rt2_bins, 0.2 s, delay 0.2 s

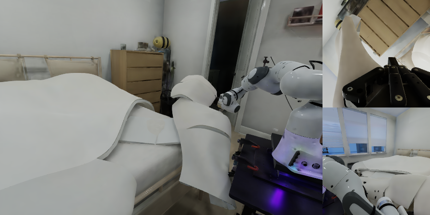R 589 -715 185, 86 -51 2, 39 64 -67, 0. Camera 200 809 561, 49 -81 -32, -85 -53 6

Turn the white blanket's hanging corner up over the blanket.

0 135 132 153 114 125 129 255
